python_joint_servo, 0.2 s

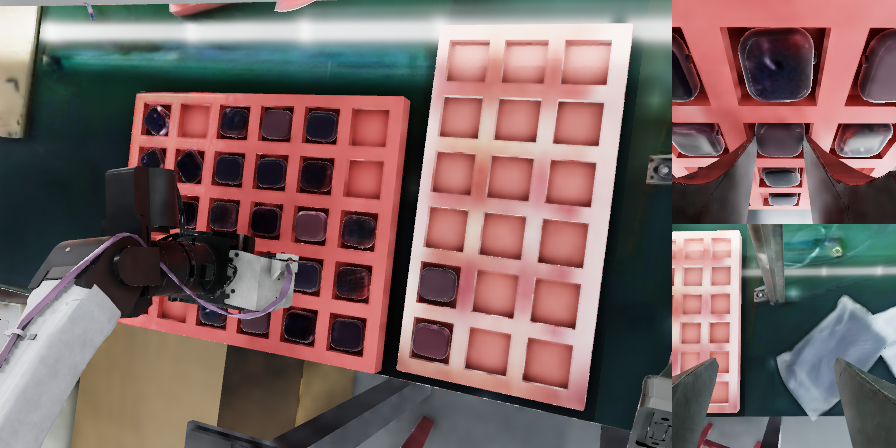R joints -17 58 74 -52 -14 -9, 269 -252 307, 82 -1 -57, -2 -100 -2, 87. L joints 11 94 53 -49 0 100, 255 292 31, 0 0 -100, -100 -2 0, 35. Camera 319 -169 723, 1 40 -92, 12 -91 -40
right.servo_j([-0.301, 1.009, 1.286, -0.908, -0.240, -0.150])
right.gripper.move(0.087)
left.servo_j([0.199, 1.639, 0.920, -0.857, 0.001, 1.748])
left.gripper.move(0.035)

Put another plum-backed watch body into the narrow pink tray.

left.servo_j([0.195, 1.536, 0.949, -0.891, -0.003, 1.743])
left.gripper.move(0.024)
